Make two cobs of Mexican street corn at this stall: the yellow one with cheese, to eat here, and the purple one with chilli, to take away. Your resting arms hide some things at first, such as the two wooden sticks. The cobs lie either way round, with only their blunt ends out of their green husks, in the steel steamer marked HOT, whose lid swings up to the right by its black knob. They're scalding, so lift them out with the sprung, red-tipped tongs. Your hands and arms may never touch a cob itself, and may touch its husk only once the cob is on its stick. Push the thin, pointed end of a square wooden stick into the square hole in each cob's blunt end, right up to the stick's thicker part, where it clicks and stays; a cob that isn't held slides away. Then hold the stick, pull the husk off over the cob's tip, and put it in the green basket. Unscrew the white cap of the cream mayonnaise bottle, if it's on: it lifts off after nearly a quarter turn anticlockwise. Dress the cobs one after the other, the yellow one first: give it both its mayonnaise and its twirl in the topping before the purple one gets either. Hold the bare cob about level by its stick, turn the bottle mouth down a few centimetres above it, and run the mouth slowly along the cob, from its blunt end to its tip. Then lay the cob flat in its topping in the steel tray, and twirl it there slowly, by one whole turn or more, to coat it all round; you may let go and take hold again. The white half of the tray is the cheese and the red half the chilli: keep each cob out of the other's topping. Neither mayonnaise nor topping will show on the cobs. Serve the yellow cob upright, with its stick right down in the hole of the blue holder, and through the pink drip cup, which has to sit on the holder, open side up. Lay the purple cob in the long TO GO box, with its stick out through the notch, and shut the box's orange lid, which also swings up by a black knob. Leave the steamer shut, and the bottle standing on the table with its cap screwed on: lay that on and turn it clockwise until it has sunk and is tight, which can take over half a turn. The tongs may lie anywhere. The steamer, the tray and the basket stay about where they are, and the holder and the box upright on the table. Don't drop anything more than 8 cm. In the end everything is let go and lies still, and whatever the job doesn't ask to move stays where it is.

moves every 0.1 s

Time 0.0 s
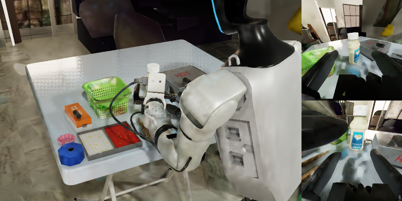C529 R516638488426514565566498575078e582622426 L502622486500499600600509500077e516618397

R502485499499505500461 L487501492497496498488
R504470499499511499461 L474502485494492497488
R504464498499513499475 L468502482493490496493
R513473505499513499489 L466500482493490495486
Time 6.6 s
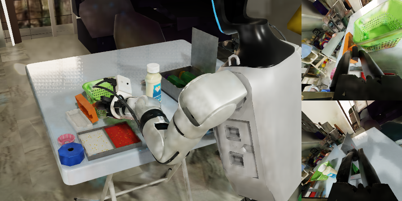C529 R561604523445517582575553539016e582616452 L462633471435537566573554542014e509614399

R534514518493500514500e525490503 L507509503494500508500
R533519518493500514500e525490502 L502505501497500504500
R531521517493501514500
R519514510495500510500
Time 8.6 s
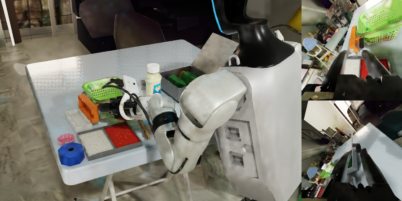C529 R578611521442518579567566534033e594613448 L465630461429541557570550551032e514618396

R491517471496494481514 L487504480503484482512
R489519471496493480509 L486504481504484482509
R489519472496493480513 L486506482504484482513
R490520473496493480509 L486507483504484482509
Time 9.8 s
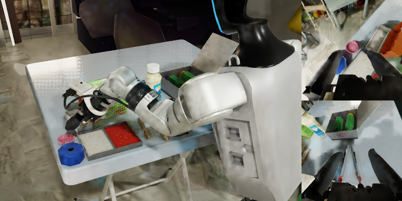C529 R566628496453565560585517549069e600613437 L448633446438574524544508589057e508605412

R496513488497498488500e504497501 L491509498503492490500
R492512486497496489500 L490507500503492490500
R495508491498498493500 L495508501502495493500
R498507493498499493500 L499505503501498496500
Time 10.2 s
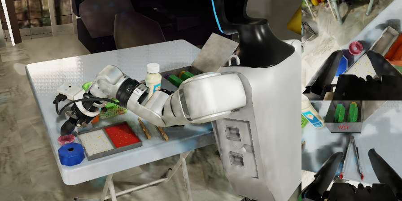C529 R564631492459571557585507553069e600613438 L445636445443580520536502593057e504601413

R499508494498499494500e502498502 L501502504
R497508493498499494500 L500498505
R497507495498500495500 L500497505
R497507494498500495500 L500497505
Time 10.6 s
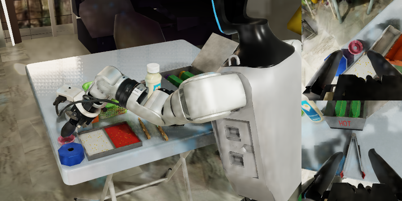C529 R563633490463575555584501555069e600613439 L445636445444580520535501594057e504601413

R498508493497499494500 L500497504
R499506495498499496500e508493502 L500498503
R499504498e508494501 L500499502
hold
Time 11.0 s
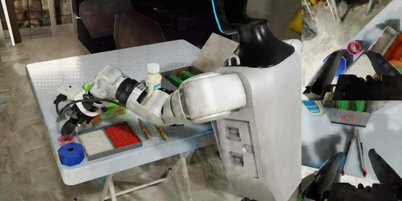C529 R562634488466578552582498557069e602611440 L445636446444580521536501593057e504601413

hold
R502500502
R503500502
R502500501
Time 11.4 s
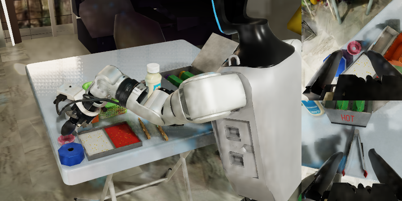C529 R562635488465578552582499557069e602611440 L445636446444580521536501593057e504600413

R502500501
hold
hold
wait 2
R498512505500501500500 L496510502
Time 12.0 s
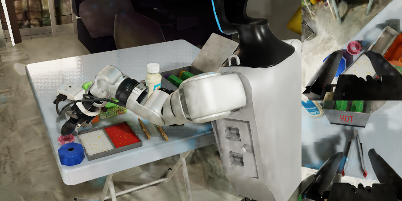C529 R562635489465578552583500556069e602611440 L445636446444580521536501593057e504600413

R497523511500502500500 L491521505501498500500
R498529515501503499500 L487526506
R497527515 L487526506
R497518511e505495503 L491518504
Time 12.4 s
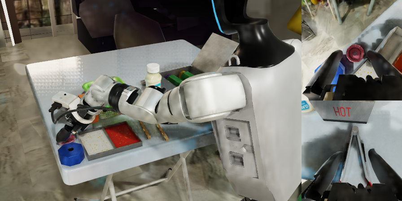C529 R561643492466578553585501553069e601612439 L440642447443579520535501594057e500598412

R498510507 L498512503
R499503503 L501506502
L500502500
R500499501501500499460 L499501500500500500482
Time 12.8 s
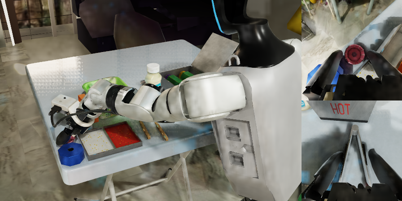C529 R560646493466577553585500553063e602611439 L440645448443580521535501594053e497597411

R500499501501500499460 L500500500501500500482
R501499501501500499460 L500501500500500500489
R500500500501499499462 L500500500500499500491
R500499500501500499473 L501502499500500499491
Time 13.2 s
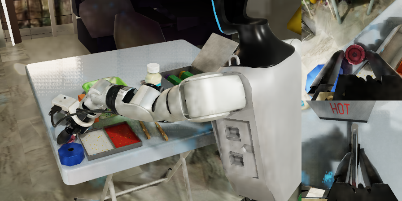C529 R561646493467577554585499553022e602611439 L440645448443580521535501594049e497597411

R500499501500500500479 L500501499500500500491
R500499500500500500479
R500500500500500500479
L501490500
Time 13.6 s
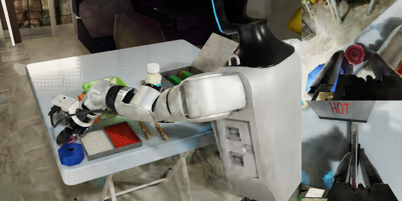C529 R561646494467578554585499553022e602611439 L439645448443580520534501594049e497597411

L501480500
L501467497
L501460496
L501467497
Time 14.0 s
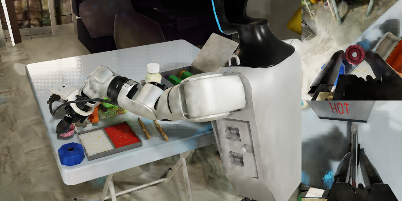C529 R561646494467578554585499553022e603610440 L440635448444580521535500594049e500597413

R497492500500492500490 L504483486
R496484499500484500490 L509496475
R492486499500479500490 L511497468
R487492499499479502490 L511495468
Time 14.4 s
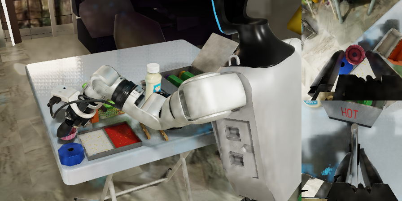C529 R559642493458578546573499568022e606605444 L443634439444580520534500594049e503603411

R485498500500479502490 L512495469
R486500501500479501490 L513496469
R486500501500479500490 L508496481
R487500501501479500490 L503496491
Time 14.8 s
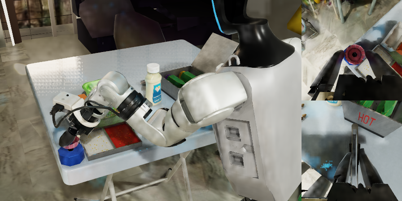C529 R554642492447578532553500585022e608599449 L447633430443580521535500594049e505609406

R487500501501479501490 L501498498
R487499502501479501490 L500500498
R487499502501479501490 L500501498
R487499502501479500490 L500501498
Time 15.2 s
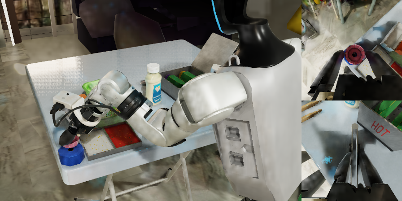C529 R550642491440578519532501595022e607595454 L447633430443579521535500594049e505609406

R487500502501479500490
R487499502501478500490
R488500502501478500490
R489500502501479500490
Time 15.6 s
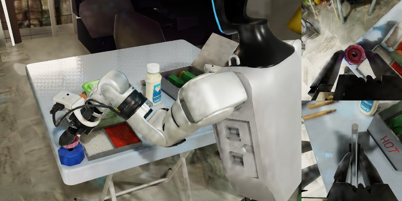C529 R543642491437577500502502600021e603593461 L447633430443579521535501594049e505609406

R491502502501480500490
R492503502501481500490
R496508503501488499490
R499513503501494499490
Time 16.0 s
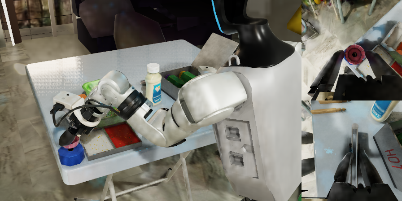C529 R541644490438577487482502598021e598594464 L447633430443580521535501594049e505609406

R501510502
R500503504
R500499505
R500499505
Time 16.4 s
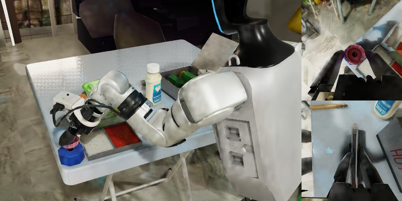C529 R541646490438577486480502598021e597595464 L447633430443580521535501594049e505609406

R500498505501501500540
R500498505501501500540
R500499504501501500537
R499498503501500500517
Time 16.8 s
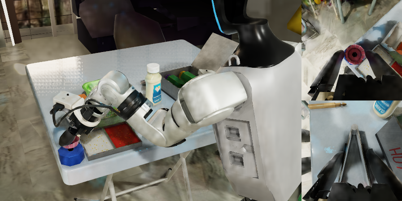C529 R541646491438578487481502598063e597595464 L447633430443580521535501594049e505609406

R499498502
hold
hold
hold
R501493500
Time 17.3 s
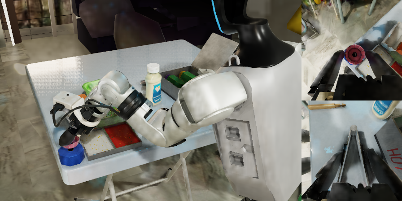C529 R541645491438578487481501598066e597595464 L447633430443580521535501594049e505609406

R501488500
R501485499 Le503498505
R499486498 Le503498505
R499488499
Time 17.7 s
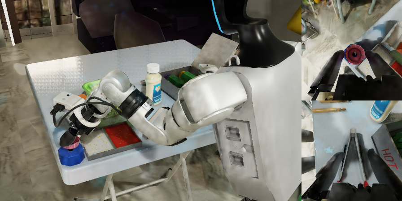C529 R541641492439578488481500598066e598592465 L447633430443580520535501594049e506608407

R500490499
R501491499 L500499502
R500491498 L501499503
R500491498
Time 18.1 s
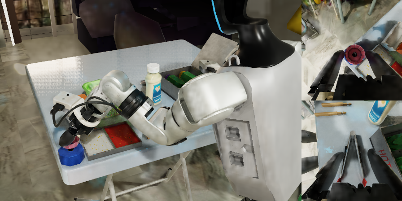C529 R541638492438578488481500598066e599591465 L447633430443580521535501594049e506608407

R500494498
R500497499
hold
hold
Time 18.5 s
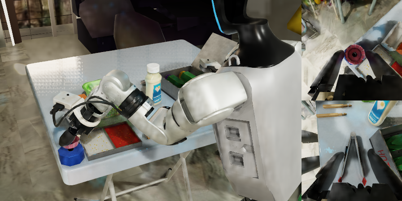C529 R541637491438578487481501598066e599590465 L447633430443580521535501594049e506608407

hold
R492491501499503507500 L500504501
R484483503499505514500 L500508501500501500490
R477479505499506519507 L500511500
R474479507499506521507 L500512499
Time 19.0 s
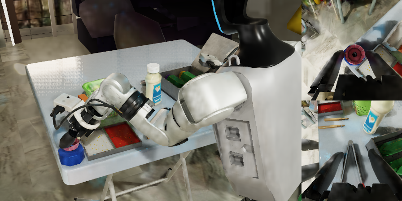C529 R536632492427568490486500599070e599592464 L447635430443579521535501594049e507609407

R474481509499507521507 L501508500
R474483511499507521500 L501504500
R473486512499507520500 L501502500500500499514
R473488514499507520500 L501502500500500499514
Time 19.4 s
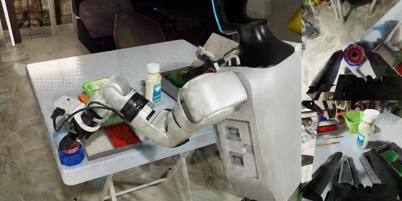C529 R527627496412547496494499600075e596599463 L447636430443579520535501594056e507609407

R476492513499506517500 L504490499500500499510
R481496510499504514500 L506479499
R486499508499503510500 L506474498
R488500506500502508500 L503478491497498501500
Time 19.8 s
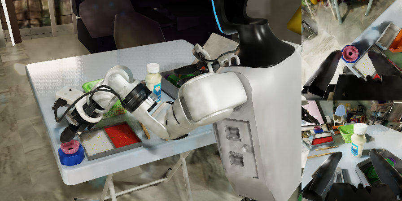C529 R520625501405532501501500600075e590603463 L448630432444579524538498593061e508606410

R492501503500501505500 L502488489497498500500
R491500502500501505500 L501496492497498500500
R490500503500501506500 L500500495
R488500503500501506500
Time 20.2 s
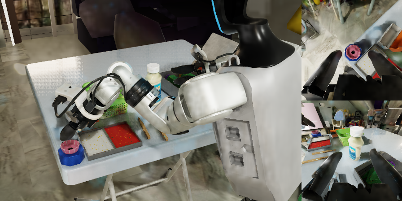C529 R518625503403525504504500600075e587605463 L449628430444580522536500593061e509605412

R490501503500501505500
R491502502500500505500 Le506494508
R490501501500500505500 Le508493509
R490501502501500505500 L499500497
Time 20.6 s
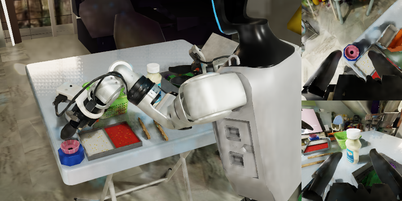C529 R515625505402519506506501600075e584607463 L449627430443579522536500593061e510603414

R492501500501500503500 L498501495
R495501498
R496501496 L502500502e505496505
R496500496 L501500502e504496505
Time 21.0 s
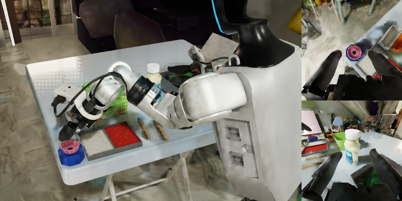C529 R515625505402518507507501600075e582607463 L448628429443579521535501594061e510603414

R496500496
R496500496
R497499497
R497499498
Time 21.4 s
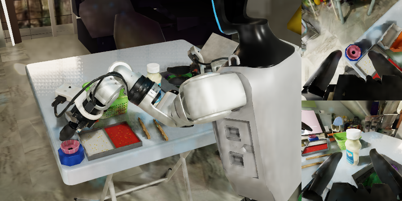C529 R514625505402518506506501600075e582607463 L449628429443580521536501593061e511603415

R498499499
hold
hold
hold
R488503500499500497500 L504497503500508502500
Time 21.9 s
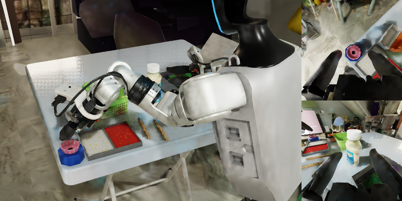C529 R514625504402518506506500600075e582608463 L449628429443580521536501593061e511602415

R477506500499500494500 L507495505499515505500
R472510500498500492500 L507491506498520509500
R474515500498501492500 L506488507498521511500e510512492
R477515500498501494500 L506487507498521511500e509511492
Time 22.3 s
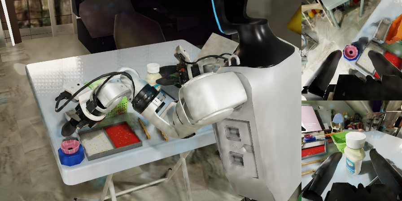C529 R503626504403523505505500600075e575607465 L452626432444575534557506582061e513608411

R479514501499501496500 L507489505498521510500
R487510501 L507490506498521509500
R493507501 L507489506498522510500
R498504501 L508489507498522510500
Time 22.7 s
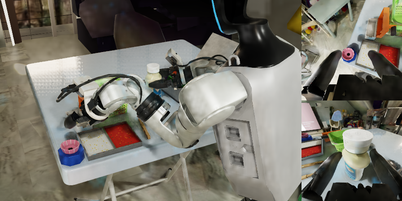C529 R498629505404526506506501600075e569606466 L454623434446571545574515565061e514612407

R498502500 L508490507498522509500
R500501500500499500460 L509490509499523509500
R499500499500499500460 L510491509499523509500
R499500499500499500460 L511492508500523508500
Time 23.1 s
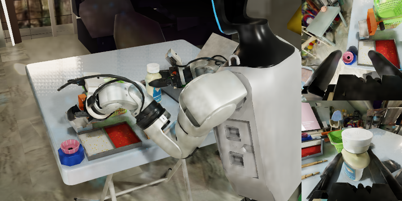C529 R498629505404526506506501600054e569606466 L457620436452567556586526543061e513615402

R499500499499500500460 L510491508500523508500e490508481
R499488499499500500460 L510492507500522508500e488507480
R499475499500500500460 L511492508499523508500
R497473491507500501490 L512492509500523507500
